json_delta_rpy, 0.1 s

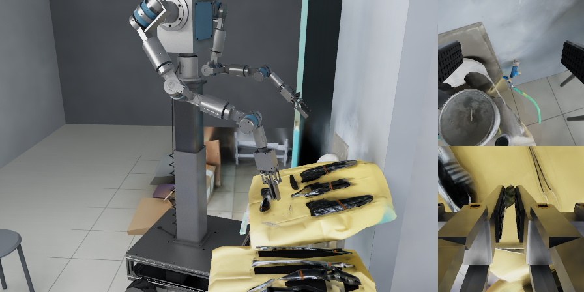R 547 -369 50, 27 8 -96, 91 -33 23, 10. L 564 396 201, 73 1 -68, -1 -100 -3, 92. Base. Camera 838 -1891 834, -32 88 -34, 94 34 0

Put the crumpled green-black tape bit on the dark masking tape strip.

{"right": {"position": {"x": 0.1, "y": 12.6, "z": 2.4}, "rotation": {"roll": 0.2, "pitch": 0.0, "yaw": 0.0}, "grip": 0.00}}
